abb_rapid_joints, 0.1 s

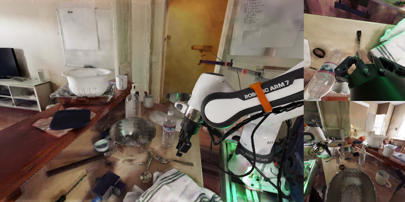R joints -20 -52 69 -175 76 138 -37, 286 125 78, 22 7 -97, -26 96 1, 41. Camera 214 636 505, 35 -86 -38, -92 -39 4
MoveAbsJ [-20.0,-52.1,69.0,-175.5,76.2,137.8,-37.3], vmax, fine, tool0;
g_MoveTo 41.2;

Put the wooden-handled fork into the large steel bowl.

MoveAbsJ [-23.3,-50.0,73.8,-174.9,82.3,141.2,-42.7], vmax, fine, tool0;
g_MoveTo 42.0;
